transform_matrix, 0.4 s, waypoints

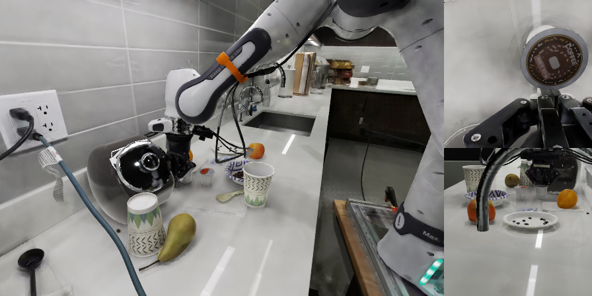R 646 -42 18, 4 14 -99, -96 29 0, 6. Camera 359 491 401, 23 -89 -40, -96 -27 3
matrix: -0.289 -0.957 0.041 0.646 -0.946 0.292 0.141 -0.042 -0.147 0.002 -0.989 0.018; gripper: 0.006

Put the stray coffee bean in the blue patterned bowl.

matrix: -0.300 -0.953 0.036 0.648 -0.943 0.302 0.143 -0.045 -0.148 0.009 -0.989 0.093; gripper: 0.000
